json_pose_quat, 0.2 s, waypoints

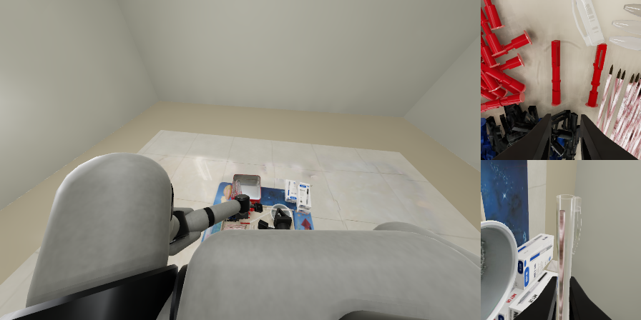R 359 -131 148, 95 -6 -31, 31 0 95, 8. L 374 55 43, -5 0 -100, -100 -3 5, 20. Base. Camera 66 61 808, 70 0 -71, 1 -100 0
{"right": {"position": [0.359, -0.131, 0.148], "rotation": [0.433, 0.582, 0.561, 0.400], "gripper": 0.008}, "left": {"position": [0.374, 0.055, 0.043], "rotation": [0.019, 0.719, -0.694, -0.016], "gripper": 0.020}, "base": [0.000, 0.000, 0.000]}

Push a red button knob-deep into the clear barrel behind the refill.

{"right": {"rotation": [0.434, 0.582, 0.559, 0.400], "gripper": 0.004}, "left": {"position": [0.376, 0.055, 0.042], "rotation": [0.018, 0.720, -0.694, -0.016]}}
